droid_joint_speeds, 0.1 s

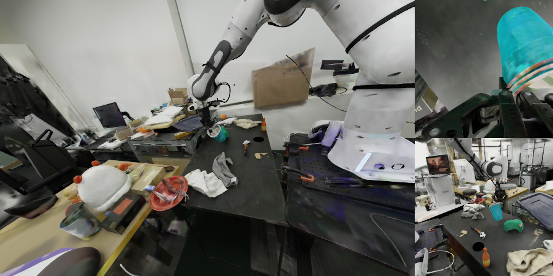R joints -15 34 12 -99 -11 129 -71, 645 -56 136, -8 -2 -100, -95 31 7, 7. Camera 227 539 463, 54 -70 -46, -84 -50 -22

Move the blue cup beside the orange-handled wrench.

[-0.82, 0.17, 0.36, 0.04, 0.85, -0.36, -1.05, 1.00]
